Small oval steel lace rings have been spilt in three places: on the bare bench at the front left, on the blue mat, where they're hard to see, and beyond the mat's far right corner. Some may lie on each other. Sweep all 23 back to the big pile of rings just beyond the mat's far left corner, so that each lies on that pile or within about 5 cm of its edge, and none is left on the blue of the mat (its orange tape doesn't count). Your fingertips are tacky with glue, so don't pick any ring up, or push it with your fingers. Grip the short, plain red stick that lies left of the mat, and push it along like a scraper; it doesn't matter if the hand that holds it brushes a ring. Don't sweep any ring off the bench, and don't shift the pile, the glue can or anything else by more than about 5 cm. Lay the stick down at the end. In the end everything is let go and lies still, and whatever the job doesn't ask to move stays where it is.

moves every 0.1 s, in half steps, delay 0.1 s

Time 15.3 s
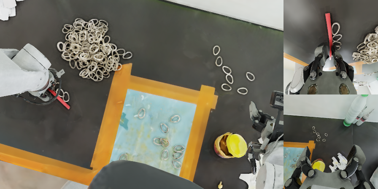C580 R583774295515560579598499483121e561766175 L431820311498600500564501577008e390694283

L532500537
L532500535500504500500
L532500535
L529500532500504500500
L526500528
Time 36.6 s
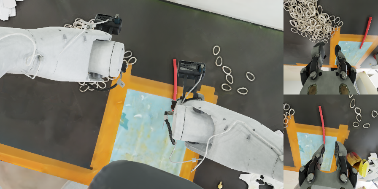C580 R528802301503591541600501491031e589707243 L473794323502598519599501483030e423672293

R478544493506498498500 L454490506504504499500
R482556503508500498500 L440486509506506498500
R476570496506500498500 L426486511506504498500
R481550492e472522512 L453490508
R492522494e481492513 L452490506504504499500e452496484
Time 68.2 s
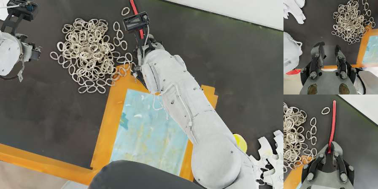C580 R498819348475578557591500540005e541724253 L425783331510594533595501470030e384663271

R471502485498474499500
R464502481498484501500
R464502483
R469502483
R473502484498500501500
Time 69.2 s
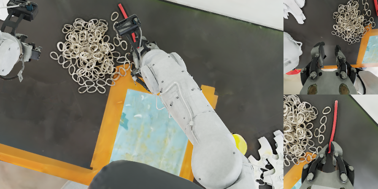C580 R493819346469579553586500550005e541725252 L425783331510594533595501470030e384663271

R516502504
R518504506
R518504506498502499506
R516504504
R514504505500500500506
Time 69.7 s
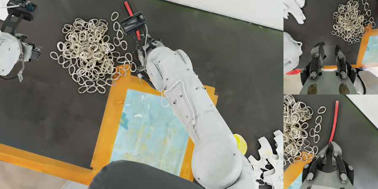C580 R497819347470579553587500550000e541726252 L425783331510594533595501470030e384663271

R507500502
hold
hold
R501496504
R501496504
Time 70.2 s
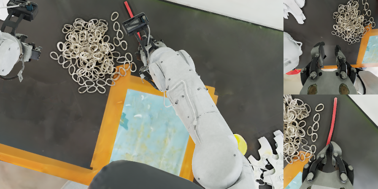C580 R498820347469579553587500550000e541727252 L425783331510594533595501470030e384663271

R499496504
hold
hold
R497502497
hold
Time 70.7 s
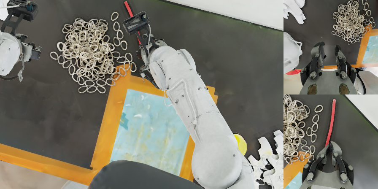C580 R498819348469579553587500550000e541726252 L425783331510594533595501470030e384663271

hold
hold
hold
R503482503
R505464503
R518434506500500500540
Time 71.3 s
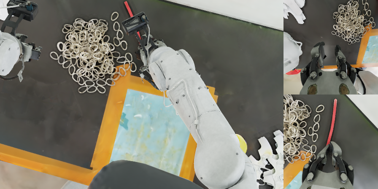C580 R498818347470579553587500550000e544724253 L425783331510594533595501470030e384663271

R530418503500500500540
R547406504502500499540
R556404502500498500529e591436499
R538440502501500502517e557468495
R511476503501502504507
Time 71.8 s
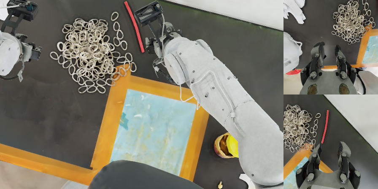C580 R510797349470579553587500549059e562709256 L425783331510594533595501470030e384663271

R493500496
R495500497
R498500499
hold
hold
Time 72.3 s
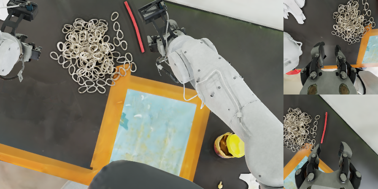C580 R509797348469579553587500550060e564708255 L425783331510594533595501470030e384663271

hold
hold
hold
hold
hold
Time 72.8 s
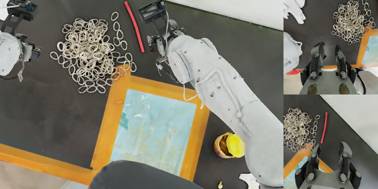C580 R509797348469579553587501550060e564708255 L425783331510594533595501470030e384663271

hold
hold
hold
hold
hold
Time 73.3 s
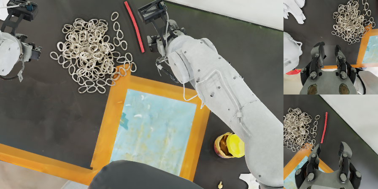C580 R509797348469579553587501550060e564708255 L425783331510594533595501470030e384663271

done
